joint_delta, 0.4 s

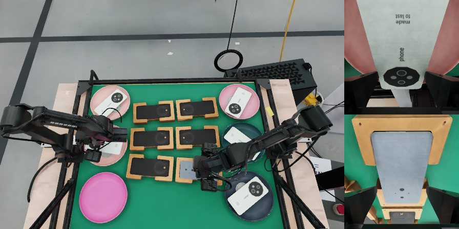R joints 19 96 54 -25 9 23, -92 -109 53, 4 43 -90, -100 10 1, 79. L joints 4 82 42 -71 -8 -169, 32 339 58, 11 36 -92, -98 17 -6, 73. Camera -274 -6 989, 42 1 -91, -1 -100 -2

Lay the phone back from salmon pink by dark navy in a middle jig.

R489439455573525473501 L410442546490429565460
